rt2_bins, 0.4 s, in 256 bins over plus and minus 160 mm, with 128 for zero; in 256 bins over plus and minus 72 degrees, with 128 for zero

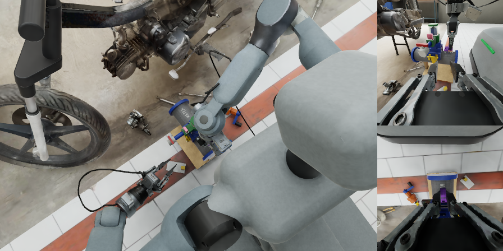R 203 40 207, -5 -2 -100, -6 100 -2, 14. L 205 207 246, 23 -92 -30, -97 -25 3, 29. Camera 48 229 1376, 21 -13 -97, -53 -84 0

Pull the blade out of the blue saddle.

0 135 129 127 128 125 128 255 128 128 128 128 128 128 179
